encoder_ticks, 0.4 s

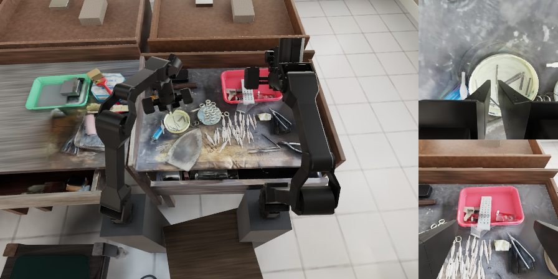R joints 0 71 73 -44 0 0, 357 -251 272, 75 -1 -66, -1 -100 0, 86. L joints -21 122 100 -66 -1 -37, 386 99 55, 2 0 -100, 27 -96 0, 8. Camera -183 -35 836, 49 -2 -87, -4 -100 0
2046,2856,2882,1553,2051,2051,86,1804,3440,3180,1296,2041,1625,8

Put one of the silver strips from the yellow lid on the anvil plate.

2046,2856,2882,1553,2051,2051,86,1806,3454,3192,1287,2041,1623,8
